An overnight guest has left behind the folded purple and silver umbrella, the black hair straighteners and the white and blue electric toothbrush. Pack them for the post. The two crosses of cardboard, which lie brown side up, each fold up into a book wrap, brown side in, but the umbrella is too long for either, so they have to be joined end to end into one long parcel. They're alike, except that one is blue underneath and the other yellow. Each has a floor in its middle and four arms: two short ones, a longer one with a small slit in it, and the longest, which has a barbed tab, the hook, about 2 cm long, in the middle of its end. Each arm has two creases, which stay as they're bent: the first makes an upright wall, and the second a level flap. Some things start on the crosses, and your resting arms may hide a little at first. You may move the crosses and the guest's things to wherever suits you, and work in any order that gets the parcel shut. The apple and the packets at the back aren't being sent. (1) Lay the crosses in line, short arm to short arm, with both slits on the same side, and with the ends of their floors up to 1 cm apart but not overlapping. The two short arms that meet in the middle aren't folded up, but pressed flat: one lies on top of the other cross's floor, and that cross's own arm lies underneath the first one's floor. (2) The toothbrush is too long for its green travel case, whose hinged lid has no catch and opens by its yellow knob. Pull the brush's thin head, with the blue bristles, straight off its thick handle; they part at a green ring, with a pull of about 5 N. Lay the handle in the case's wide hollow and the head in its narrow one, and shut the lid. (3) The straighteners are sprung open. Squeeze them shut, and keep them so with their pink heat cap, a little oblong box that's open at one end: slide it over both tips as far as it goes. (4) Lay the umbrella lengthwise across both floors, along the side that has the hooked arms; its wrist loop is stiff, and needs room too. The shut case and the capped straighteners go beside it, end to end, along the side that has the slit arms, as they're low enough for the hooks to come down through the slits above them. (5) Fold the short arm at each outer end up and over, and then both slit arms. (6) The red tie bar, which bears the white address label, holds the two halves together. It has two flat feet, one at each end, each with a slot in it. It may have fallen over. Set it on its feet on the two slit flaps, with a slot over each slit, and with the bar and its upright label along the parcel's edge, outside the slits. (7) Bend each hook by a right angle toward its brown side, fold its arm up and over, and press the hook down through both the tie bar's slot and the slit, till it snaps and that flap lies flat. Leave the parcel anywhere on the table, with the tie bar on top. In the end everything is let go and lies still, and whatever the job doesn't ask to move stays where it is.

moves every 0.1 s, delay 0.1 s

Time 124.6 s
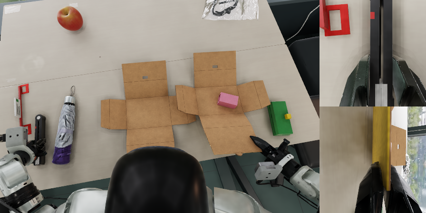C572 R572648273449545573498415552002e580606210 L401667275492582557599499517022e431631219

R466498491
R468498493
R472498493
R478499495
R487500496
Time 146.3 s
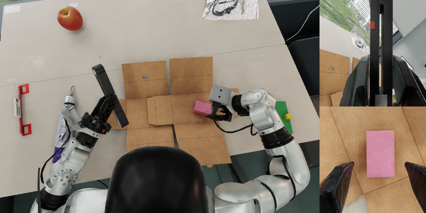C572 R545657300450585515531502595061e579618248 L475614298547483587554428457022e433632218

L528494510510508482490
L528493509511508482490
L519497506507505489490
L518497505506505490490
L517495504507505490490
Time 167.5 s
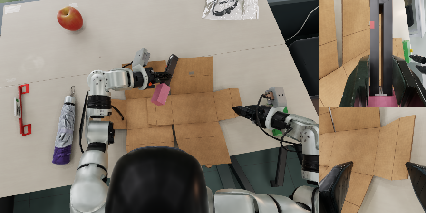C572 R569648296449568552585549519063e584610231 L512642321580552530558422479022e462627274

R543502499504507484500 L500503496503512509490
R545502499503507484500 L500503496504513509490
R545503498503507484500 L499503496504513508490
R545503498503507484500 L497504497505512509490
R547504497503507483500 L497503497506512508490
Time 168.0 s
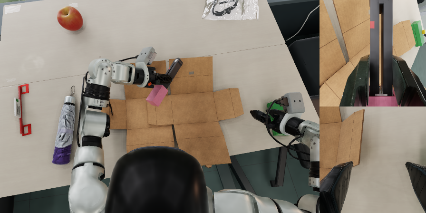C572 R586651293469576557595530512063e584608228 L512644319578560517562431462022e460618277

R545504496502506484500 L497501498506511508490e496481504
R546504495502506484500 L496501498507511507490e496482503
R547506494501507484500 L497500497507512506490
R546507493500507484500 L499500496507512505490
R531505494500505489500 L496499497510514507490
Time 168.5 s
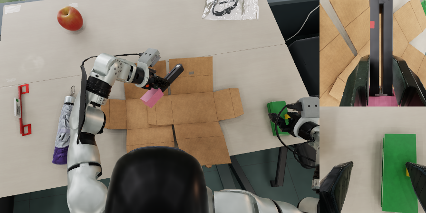C572 R603654292490579561599509505063e584608227 L510646316573568508560442445022e458612279

R517501496500503494500 L493499497512515508490
R509499498500502497500 L492498497514517508490
R508499498500502497500 L492498497514517508490
R507499498500501497500 L492498497515518507490
R507499497 L491498497515517507490
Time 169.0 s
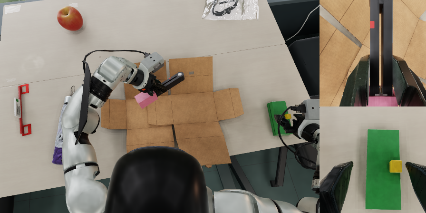C572 R608655291496579561600504502063e584608227 L507648312567575501548459422022e456609278

R506498499 L491498497516517506490
R504498499 L492497498516517506490
R502499500 L493498498517518506490
L492500498516517506490
L492506499517517505490
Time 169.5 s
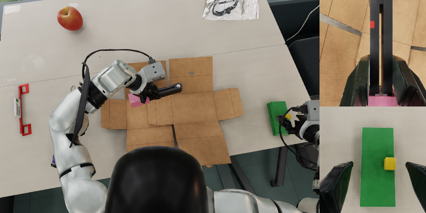C572 R609655290498579561600502501063e584608227 L503650308559581499526480405022e451608276

L492514499516517505490
L495519502512511503490
L498518507508504500490
L499515510505500499490
L500510511505499499490
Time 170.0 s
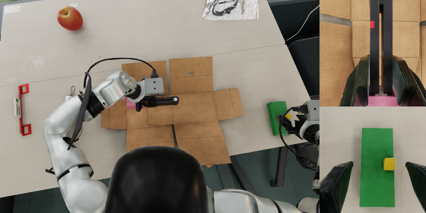C572 R610655290498579561600501501063e584608227 L501659304554584498507493400022e447611274

L499507512505498499490
L499505512504497499490
L500504512504497499490
L500503511504497499490
L499502511504498499490
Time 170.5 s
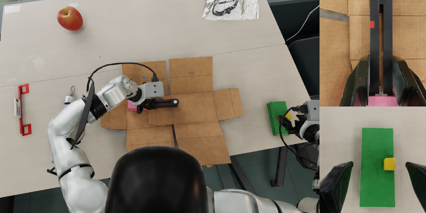C572 R609655290498579561600501501063e584608227 L501665304555584499506494400022e447614274

L499502511503498499490
L499501511503498499490
L499499511503497499490
L498498510503497500490
L498498510503497500490
